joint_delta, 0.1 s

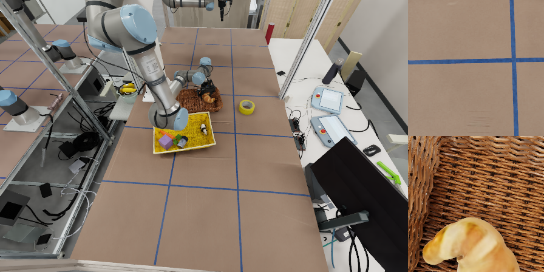R joints 24 -53 94 -89 106 139, 372 -87 34, 1 0 -100, -92 -40 -1, 76. L joints -92 -86 -92 -99 -132 -3, 489 865 227, 9 6 -99, -2 -100 -7, 87. Camera 419 -1138 999, -4 57 -82, 100 6 0

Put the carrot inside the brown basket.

R504501521478502497499
